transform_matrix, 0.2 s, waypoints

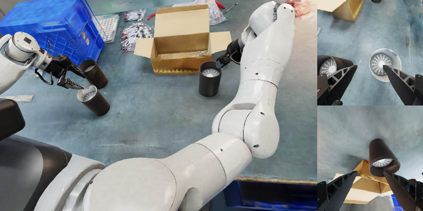R 585 -341 189, 33 35 -88, -71 70 2, 70. L 424 294 182, 12 -40 -91, -95 -32 2, 68. Camera 26 -281 730, 48 26 -84, 22 -96 -18
right matrix: -0.625 -0.710 0.325 0.585 -0.617 0.704 0.351 -0.341 -0.478 0.018 -0.878 0.189; gripper: 0.070
left matrix: 0.304 -0.946 0.116 0.424 -0.858 -0.325 -0.398 0.294 0.415 0.021 -0.910 0.182; gripper: 0.068

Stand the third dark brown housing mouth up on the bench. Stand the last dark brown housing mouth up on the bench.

right matrix: -0.614 -0.715 0.334 0.586 -0.625 0.699 0.347 -0.343 -0.481 0.005 -0.877 0.236; gripper: 0.082
left matrix: 0.307 -0.943 0.130 0.425 -0.856 -0.334 -0.396 0.296 0.416 0.010 -0.909 0.228; gripper: 0.082
